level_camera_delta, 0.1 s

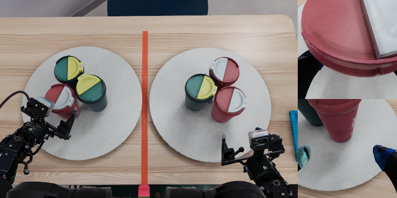R 247 848 199, -18 50 85, 98 1 20, 90. L -263 876 290, 44 49 75, 86 1 -52, 74. Camera 964, -1 94 34, 100 1 0

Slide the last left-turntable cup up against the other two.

R500500500500500500501 L500500500500500500487
